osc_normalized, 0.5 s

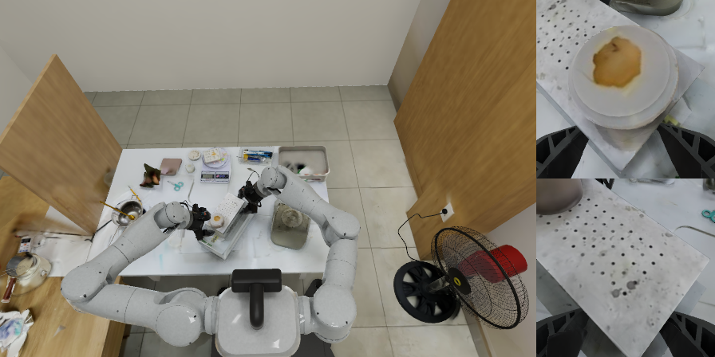R 479 97 137, -5 63 -77, 97 20 10, 58. L 390 219 139, 25 -43 -87, -96 -21 -17, 58. Camera -128 -46 1293, 54 2 -84, 0 -100 -2

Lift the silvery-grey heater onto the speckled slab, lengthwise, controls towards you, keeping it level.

[-0.129, -0.086, 0.004, -0.002, 0.005, -0.417, -0.05, 0.062, -0.002, -0.002, 0.006, 0.001, -0.410, -0.07]
